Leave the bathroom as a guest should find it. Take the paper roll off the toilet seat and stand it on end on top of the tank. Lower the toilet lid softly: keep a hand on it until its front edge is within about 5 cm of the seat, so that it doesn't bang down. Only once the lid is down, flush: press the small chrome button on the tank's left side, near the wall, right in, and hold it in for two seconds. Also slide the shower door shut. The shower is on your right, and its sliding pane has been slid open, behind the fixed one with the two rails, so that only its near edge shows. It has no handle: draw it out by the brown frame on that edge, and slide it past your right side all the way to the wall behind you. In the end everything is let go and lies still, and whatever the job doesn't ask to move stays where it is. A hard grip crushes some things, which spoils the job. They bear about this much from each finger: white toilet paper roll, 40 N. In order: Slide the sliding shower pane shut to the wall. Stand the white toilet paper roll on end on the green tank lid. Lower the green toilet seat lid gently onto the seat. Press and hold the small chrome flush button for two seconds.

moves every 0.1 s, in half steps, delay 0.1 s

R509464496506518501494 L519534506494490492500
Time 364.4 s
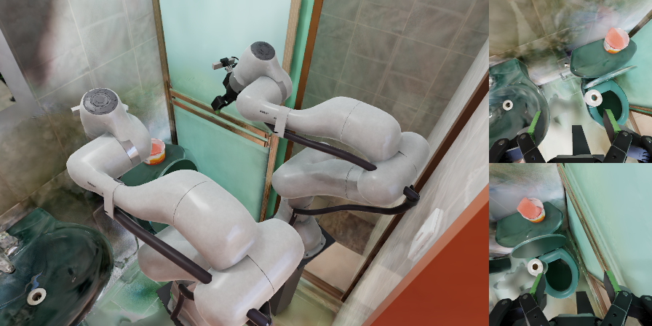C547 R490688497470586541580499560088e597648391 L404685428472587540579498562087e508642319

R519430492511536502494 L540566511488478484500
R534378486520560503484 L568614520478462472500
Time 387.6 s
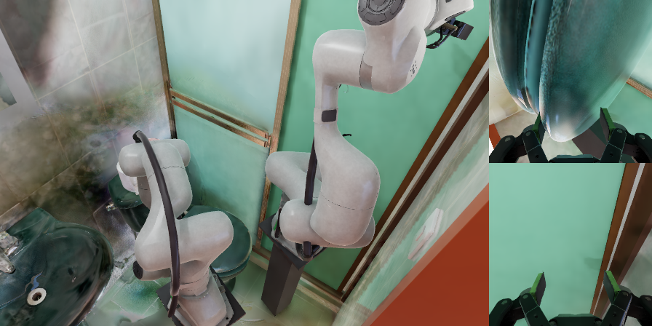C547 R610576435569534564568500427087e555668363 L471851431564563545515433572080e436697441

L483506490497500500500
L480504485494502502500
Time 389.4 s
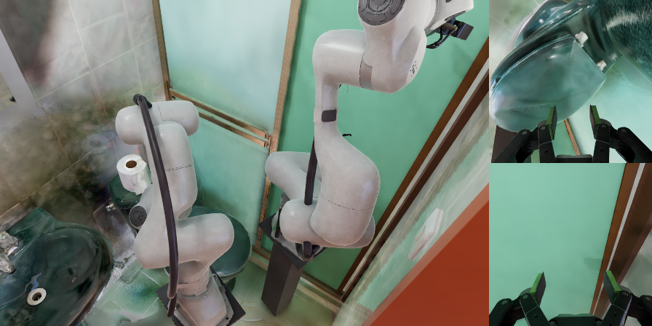C547 R610576435569534564568500427087e555668363 L438818454521587545461466585052e446649429

L439372460491396463488
L444368459491396463494
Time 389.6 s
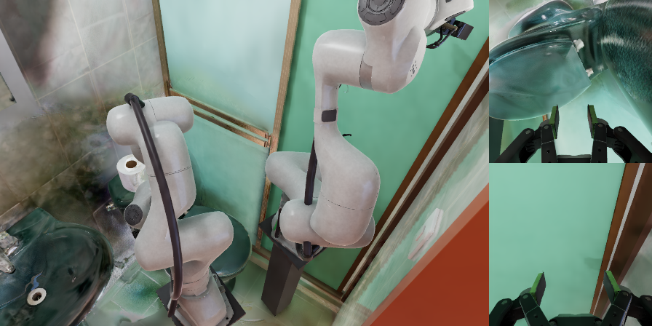C547 R610576435569534564568500427087e555668363 L432810454517586549437471572046e443642422

L451366459492396461488
L456366462492398461494
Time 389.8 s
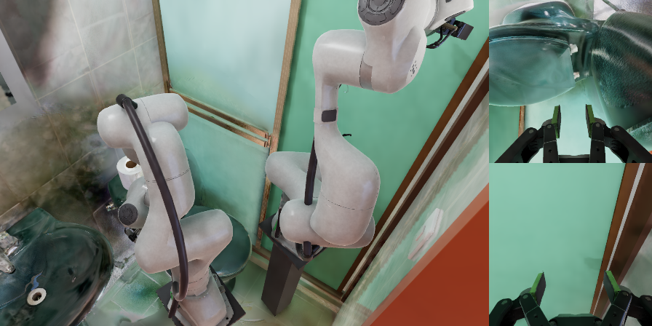C547 R610576435569534564568500427087e555668363 L425802453511585552418479553040e442636414

L453374465492398461488
L446384469492398461494
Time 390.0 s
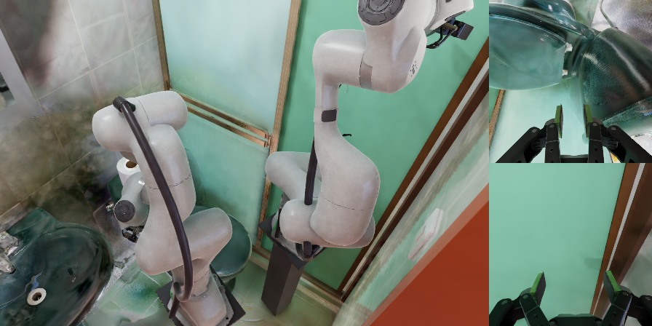C547 R610576435569534564568500427087e555668363 L420793452506584554405488529034e444629406

L435400475497398461488
L425416480498400460494
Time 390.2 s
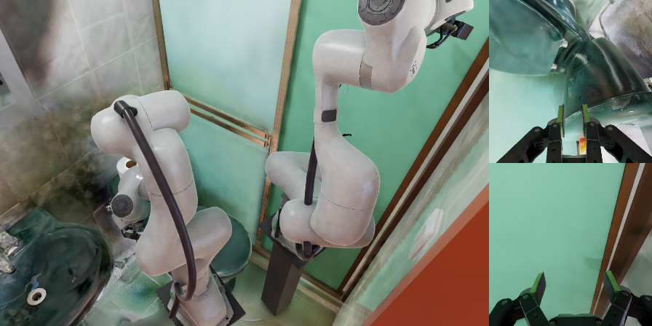C547 R610576435569534564568500427087e555668363 L415784451499584554400497503028e447624398

L412436486502402457488
L399452493505404455493
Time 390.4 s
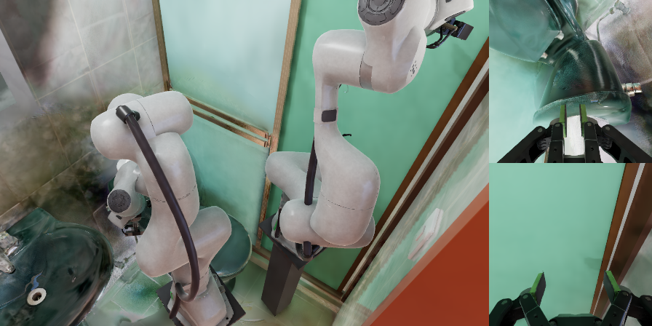C547 R610576435569534564568500427087e555668363 L408778451494583555403508477022e449622393

L381470506506404454487
L370484514506404454493
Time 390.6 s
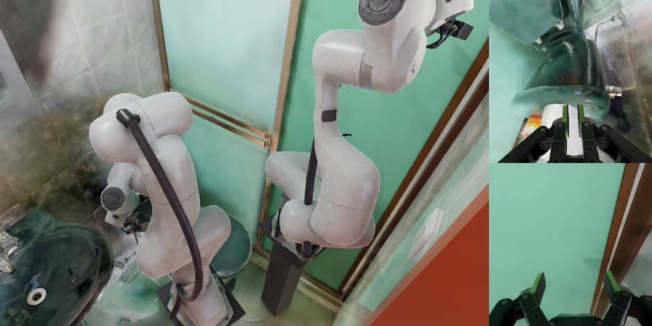C547 R610576435569534564568500427087e555668363 L401773451490582556414520454015e449621391

L368496518505408455488
L372510520503412456494
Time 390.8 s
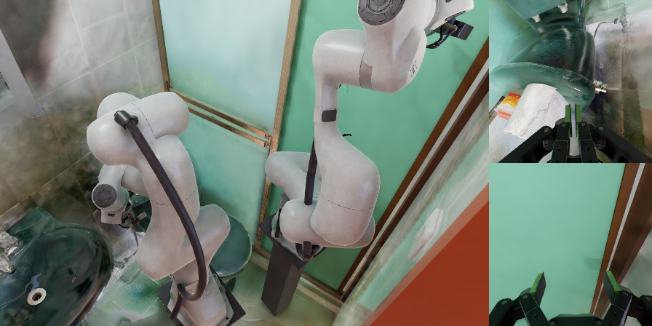C547 R610576435569534564568500427087e555668363 L391769453485581557430532436008e447621390

L396522515498428462492
L419530513495444469500
